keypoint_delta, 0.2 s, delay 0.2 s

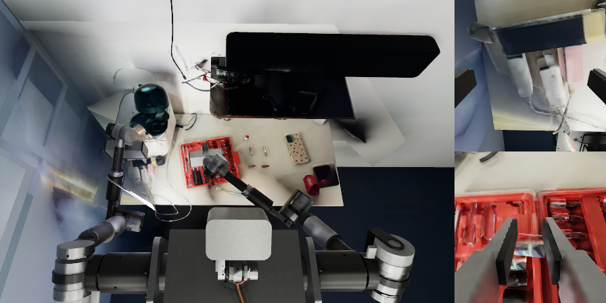R -92 1163 580, -13 69 71, 99 4 15, 18. L -403 1117 490, -1 100 2, 100 1 0, 82. Camera 1234, 1 90 44, 100 -2 0

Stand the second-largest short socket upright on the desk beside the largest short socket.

R573501456555498515546497495 L499502498500500500500500501
